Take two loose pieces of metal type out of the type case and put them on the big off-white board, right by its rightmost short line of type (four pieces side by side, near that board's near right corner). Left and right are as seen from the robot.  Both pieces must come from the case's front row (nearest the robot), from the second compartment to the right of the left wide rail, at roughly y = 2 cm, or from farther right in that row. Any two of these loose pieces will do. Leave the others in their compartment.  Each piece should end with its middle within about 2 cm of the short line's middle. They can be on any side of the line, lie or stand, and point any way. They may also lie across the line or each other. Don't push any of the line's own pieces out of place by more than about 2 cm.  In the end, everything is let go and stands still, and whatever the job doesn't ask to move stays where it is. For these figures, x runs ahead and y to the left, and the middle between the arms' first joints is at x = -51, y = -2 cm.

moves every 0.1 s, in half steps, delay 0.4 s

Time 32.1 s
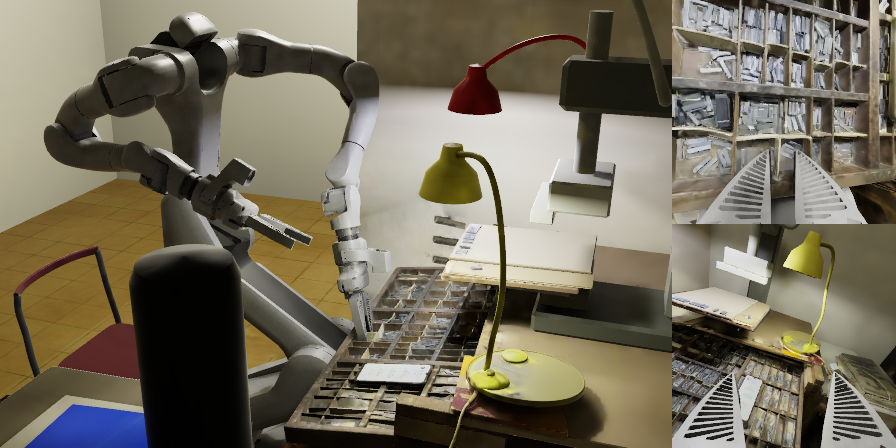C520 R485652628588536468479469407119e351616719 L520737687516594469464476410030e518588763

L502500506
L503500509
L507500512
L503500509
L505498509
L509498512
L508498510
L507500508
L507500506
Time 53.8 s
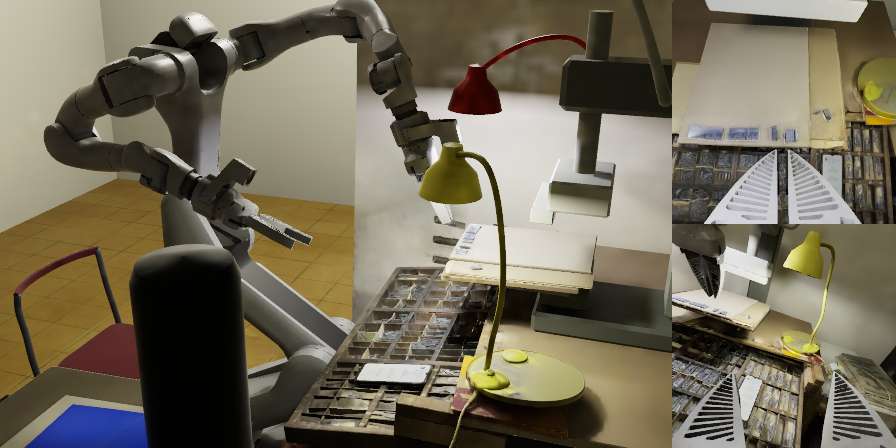C520 R485652628588536468479469407119e351616719 L563652666536592485469496405010e511542755

hold
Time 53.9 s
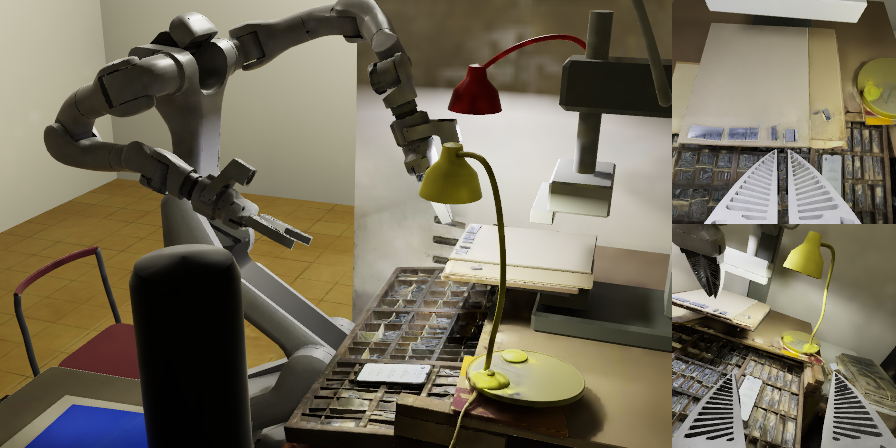C520 R485652628588536468479469407119e351616719 L563652666536592485469496405010e511542755

done
